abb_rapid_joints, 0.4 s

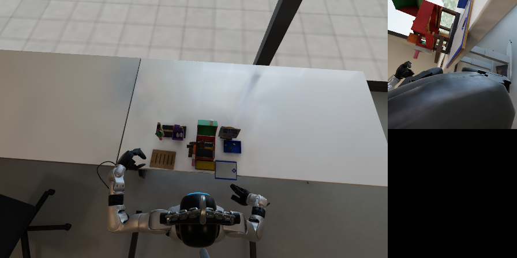R joints 11 -34 -13 11 58 68 5, 177 -196 3, 68 73 -4, 20 -24 -95, 28, tips -30 65 134, -29 96 126, -56 38 53. L joints 7 71 16 -2 -26 13 -33, 259 265 184, 3 -87 -49, 100 4 -1, 21, tips 29 68 127, 29 96 124, 58 42 50. Camera 26 15 1137, 40 1 -92, 3 -100 0
T_ROB_R: MoveAbsJ [10.9,-33.8,-13.5,11.2,58.0,67.9,4.8], vmax, fine, tool0;
T_ROB_R: g_MoveTo 27.8;
T_ROB_R: Set_thumb [-29.5,64.5,134.0];
T_ROB_R: Set_index [-28.8,96.3,126.1];
T_ROB_R: Set_middle [-56.1,38.5,53.1];
T_ROB_L: MoveAbsJ [6.9,71.2,15.9,-2.1,-25.6,12.5,-33.3], vmax, fine, tool0;
T_ROB_L: g_MoveTo 21.4;
T_ROB_L: Set_thumb [28.7,67.9,127.3];
T_ROB_L: Set_index [29.3,96.1,123.8];
T_ROB_L: Set_middle [58.3,42.5,50.4];

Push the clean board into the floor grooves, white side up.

T_ROB_R: MoveAbsJ [2.4,-27.9,-23.4,28.3,67.0,78.2,-2.9], vmax, fine, tool0;
T_ROB_R: g_MoveTo 24.3;
T_ROB_R: Set_thumb [-29.6,63.9,134.1];
T_ROB_R: Set_index [-28.7,96.1,126.0];
T_ROB_R: Set_middle [-56.1,38.5,53.0];
T_ROB_L: g_MoveTo 26.8;
T_ROB_L: Set_index [29.2,96.0,123.8];
